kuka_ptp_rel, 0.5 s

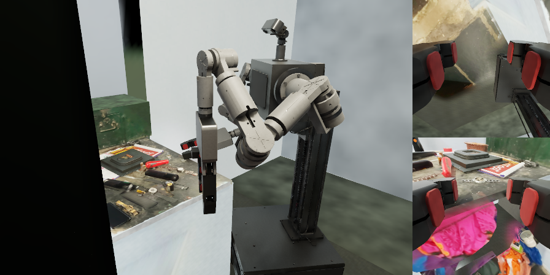R joints -75 63 136 102 -66 -118 -62, 438 -273 29, 95 4 -30, 6 -100 6, 106. L joints -148 -62 126 -112 -73 133 -65, 377 431 150, -1 -1 -100, -2 -100 1, 106. Camera 459 1214 656, -10 -93 -34, -99 10 0

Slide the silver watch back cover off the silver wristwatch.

R: PTP_REL {A1 -2.36, A2 4.36, A3 -0.04, A4 -1.88, A5 0.17, A6 -2.33, A7 -2.23}
R: GRIP(105.8)
